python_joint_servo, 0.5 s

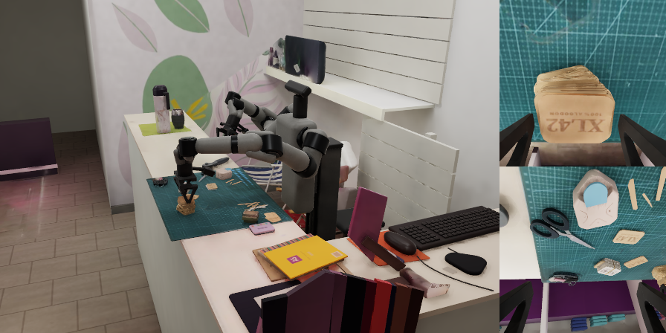R joints 49 82 110 -139 31 -71 -90, 256 -214 150, 47 17 -87, -16 98 10, 89. L joints 55 169 79 -64 34 -69 -82, 508 120 69, 0 0 -100, 0 100 0, 73. Camera 836 1696 771, -33 -88 -34, -94 35 0
right.servo_j([0.857, 1.423, 1.913, -2.430, 0.534, -1.242, -1.571])
right.gripper.move(0.089)
left.servo_j([0.968, 2.952, 1.379, -1.117, 0.594, -1.200, -1.430])
left.gripper.move(0.073)

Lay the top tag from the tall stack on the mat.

right.gripper.move(0.090)
left.servo_j([0.950, 2.917, 1.402, -1.173, 0.609, -1.167, -1.463])
left.gripper.move(0.050)
